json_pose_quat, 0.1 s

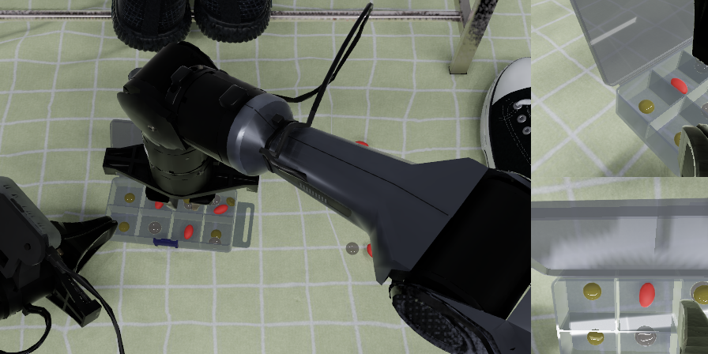R 307 61 33, 3 4 -100, -11 -99 -4, 15. L 270 145 31, 61 -65 -45, -72 -69 1, 0. Camera 12 -1 714, 42 -3 -91, -1 -100 2
{"right": {"position": [0.307, 0.061, 0.033], "rotation": [0.020, -0.998, 0.057, -0.014], "gripper": 0.015}, "left": {"position": [0.270, 0.145, 0.031], "rotation": [0.208, 0.785, -0.333, 0.479], "gripper": 0.000}}

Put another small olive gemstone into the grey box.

{"right": {"position": [0.305, 0.059, 0.053], "rotation": [0.015, -0.998, 0.057, -0.010]}, "left": {"position": [0.272, 0.146, 0.024], "rotation": [0.203, 0.791, -0.330, 0.473]}}
